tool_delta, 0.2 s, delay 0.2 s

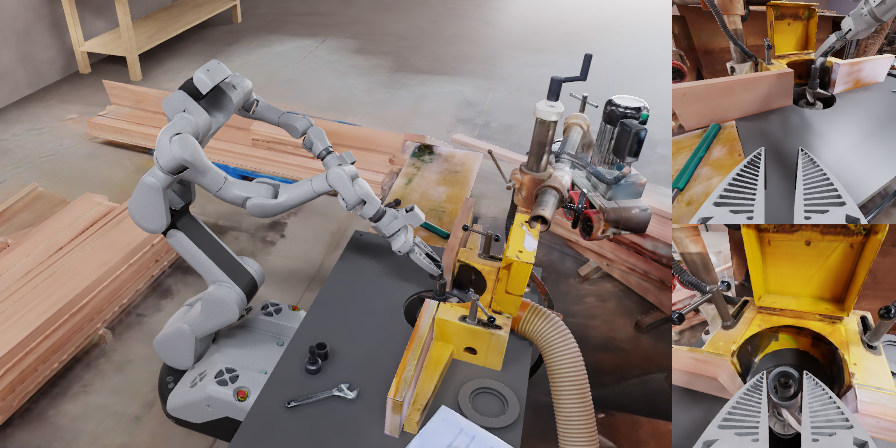R 298 1103 1391, 72 69 -10, -14 1 -99, 44. L 120 1147 1784, 60 50 -62, -72 0 -69, 41. Camera 1288, 0 56 83, 100 0 0

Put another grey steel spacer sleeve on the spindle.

R504502516500501500456 L500500500500500500502
